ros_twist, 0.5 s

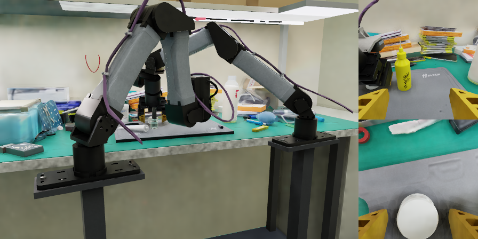R 434 10 28, 47 -17 -87, -34 -94 0, 61. L 270 -69 107, 95 -32 2, -32 -95 0, 61. Camera -582 382 238, 89 -42 -19, -43 -90 -1

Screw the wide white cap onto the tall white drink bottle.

right_twist: {linear: {x: 0.001, y: -0.003, z: 0.000}, angular: {x: -0.01, y: -0.01, z: 0.01}}
right_gripper: {position: 0.062}
left_twist: {linear: {x: 0.000, y: 0.000, z: 0.000}, angular: {x: 0.00, y: 0.00, z: 0.00}}
left_gripper: {position: 0.060}
